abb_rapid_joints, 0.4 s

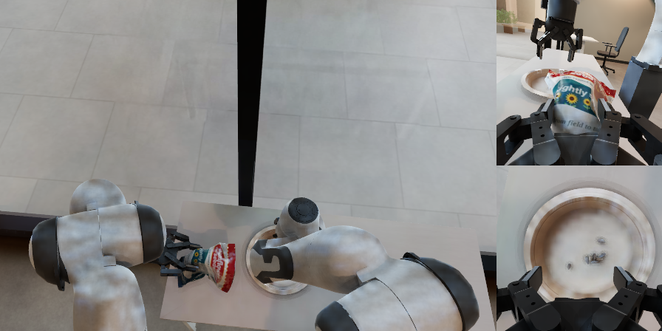R joints 34 23 -8 -141 16 165 36, 446 -53 93, 4 4 -100, -94 -35 -5, 85. L joints 7 47 19 -123 -68 83 120, 394 209 101, -7 -98 -18, -99 4 16, 52. Camera 80 54 1240, 49 1 -87, 6 -100 2
T_ROB_R: MoveAbsJ [34.3,22.5,-8.3,-140.6,15.9,165.3,36.0], vmax, fine, tool0;
T_ROB_R: g_MoveTo 84.9;
T_ROB_L: MoveAbsJ [6.7,47.2,18.9,-122.7,-67.6,83.0,120.4], vmax, fine, tool0;
T_ROB_L: g_MoveTo 51.7;

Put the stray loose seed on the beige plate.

T_ROB_R: MoveAbsJ [19.8,13.8,3.1,-151.3,21.6,172.2,14.7], vmax, fine, tool0;
T_ROB_R: g_MoveTo 85.0;
T_ROB_L: MoveAbsJ [9.9,56.4,15.1,-108.3,-69.1,78.4,113.5], vmax, fine, tool0;
T_ROB_L: g_MoveTo 12.4;
